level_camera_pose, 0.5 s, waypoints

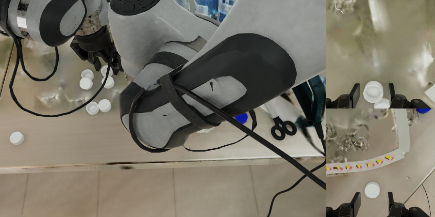R -65 637 310, 0 100 0, 62 0 -79, 45. L -215 684 491, 0 100 0, 95 0 -31, 47. Camera 700, -9 88 47, 99 10 0
R484659328500600500562500421045 L446671373500600500595500469047

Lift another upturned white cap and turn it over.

R480655328484598486564499423085 L446671373500600500595500469005
